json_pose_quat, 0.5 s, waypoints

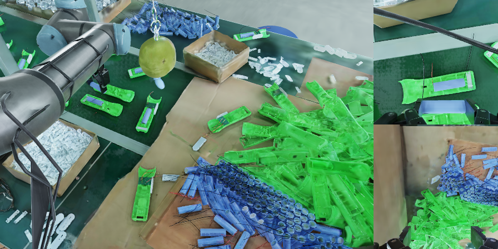R 369 -288 417, 48 -2 -88, -2 100 -3, 87. L 686 603 84, 0 0 -100, 15 99 0, 65. Camera 160 -10 773, 57 28 -77, 45 -89 0
{"right": {"position": [0.369, -0.288, 0.417], "rotation": [0.248, -0.011, 0.969, -0.013], "gripper": 0.087}, "left": {"position": [0.686, 0.603, 0.084], "rotation": [0.002, -0.077, -0.997, 0.002], "gripper": 0.065}}

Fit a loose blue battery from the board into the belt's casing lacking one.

{"left": {"position": [0.747, 0.621, 0.043], "rotation": [0.001, 0.010, -1.000, 0.002], "gripper": 0.025}}
